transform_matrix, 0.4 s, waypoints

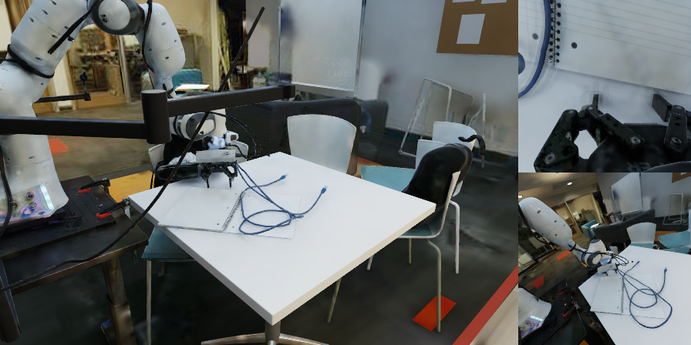R 559 -86 5, 9 4 -100, -76 64 -4, 79. Camera -108 -1094 534, 60 71 -37, 76 -65 -1
matrix: -0.639 -0.764 0.086 0.559 -0.764 0.644 0.039 -0.086 -0.086 -0.041 -0.995 0.005; gripper: 0.079

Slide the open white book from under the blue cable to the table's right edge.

matrix: -0.653 -0.758 0.012 0.531 -0.757 0.653 0.017 -0.100 -0.020 0.002 -1.000 -0.001
